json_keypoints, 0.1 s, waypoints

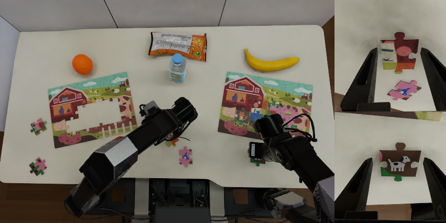R 166 -270 25, 0 0 -100, -9 -100 0, 62. L 229 43 24, 0 1 -100, 54 -84 -1, 53. Camera 147 -2 849, 19 5 -98, 1 -100 -5
{"right": {"points": [165.4, -270.3, 144.8, 169.4, -229.5, 24.8, 161.6, -311.2, 24.8]}, "left": {"points": [228.5, 42.4, 144.4, 248.8, 12.6, 24.2, 208.8, 74.0, 24.6]}}

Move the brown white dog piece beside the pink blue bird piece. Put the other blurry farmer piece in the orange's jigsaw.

{"right": {"points": [165.8, -271.6, 142.6, 169.9, -231.1, 22.5, 161.6, -312.9, 22.7]}, "left": {"points": [227.3, 41.3, 142.7, 247.1, 11.8, 22.5, 207.6, 72.2, 22.8]}}
